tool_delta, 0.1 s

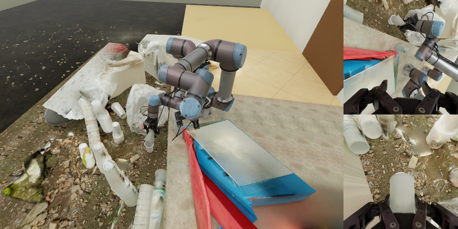R -154 1034 845, -11 97 -23, -89 1 45, 63. L 120 649 667, 18 74 64, -24 -60 76, 88. Camera 1171, 0 69 72, 100 0 0

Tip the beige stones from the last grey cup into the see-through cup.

R504500500501493500460 L500500500
